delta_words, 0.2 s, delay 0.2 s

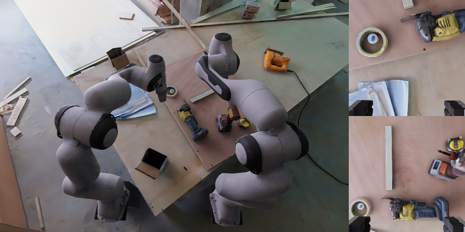R 212 823 648, 0 100 0, 48 0 -88, 73. L -73 960 652, 1 100 0, 28 0 -96, 74. Camera 1224, 2 89 45, 100 -2 0

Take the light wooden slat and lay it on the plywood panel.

done
